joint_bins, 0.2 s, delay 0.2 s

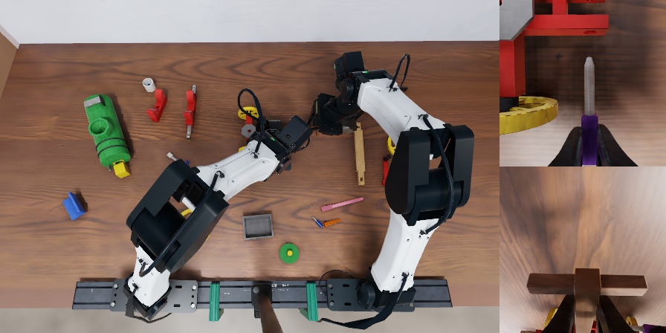R joints 7 125 93 -49 -21 98, 438 -144 62, 11 37 -92, -99 3 -11, 11. L joints -42 120 79 -33 -15 -42, 351 -21 41, 39 1 -92, 1 -100 0, 9. Camera 56 27 794, 34 0 -94, 0 -100 0

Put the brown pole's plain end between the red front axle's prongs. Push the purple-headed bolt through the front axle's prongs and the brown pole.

131 124 120 138 128 129 0 128 128 128 128 128 128 0
